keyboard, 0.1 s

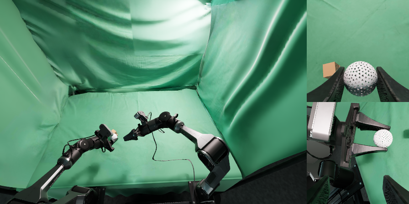R -131 669 333, -88 43 -21, 22 75 62, 65. L -236 744 366, 43 68 60, 72 15 -68, 39. Camera 896, 0 76 65, 100 1 0

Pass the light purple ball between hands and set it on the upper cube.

R> d7 r3 w1 L> a8 f7 w7 k3 q2 j1 x4
